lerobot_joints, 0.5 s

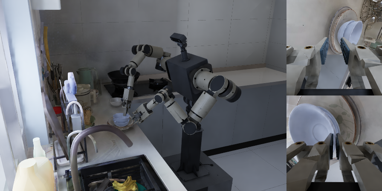R joints 32 111 105 46 -3 37 73, 576 -40 82, 29 25 -92, -69 -62 -38, 4. L joints -140 -95 122 -108 -37 95 -77, 571 134 108, 25 -67 -70, 31 -63 71, 24. Base. Camera 1094 1550 832, -36 -87 -34, -92 38 0
{"right_j1.pos": 31.7, "right_j2.pos": 111.3, "right_j3.pos": 104.5, "right_j4.pos": 45.5, "right_j5.pos": -3.5, "right_j6.pos": 36.7, "right_j7.pos": 73.1, "right_grip.pos": 6, "left_j1.pos": -140.4, "left_j2.pos": -95.5, "left_j3.pos": 121.6, "left_j4.pos": -107.7, "left_j5.pos": -37.4, "left_j6.pos": 94.6, "left_j7.pos": -77.2, "left_grip.pos": 31, "forward.pos": 0.0, "left.pos": 0.0, "turn_left.pos": 0.0}

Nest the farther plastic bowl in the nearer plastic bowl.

{"right_j1.pos": 31.4, "right_j2.pos": 111.3, "right_j3.pos": 104.5, "right_j4.pos": 45.5, "right_j5.pos": -3.5, "right_j6.pos": 36.6, "right_j7.pos": 73.1, "right_grip.pos": 0, "left_j1.pos": -140.4, "left_j2.pos": -95.5, "left_j3.pos": 121.6, "left_j4.pos": -107.7, "left_j5.pos": -37.4, "left_j6.pos": 94.6, "left_j7.pos": -77.2, "left_grip.pos": 33, "forward.pos": 0.0, "left.pos": 0.0, "turn_left.pos": 0.0}
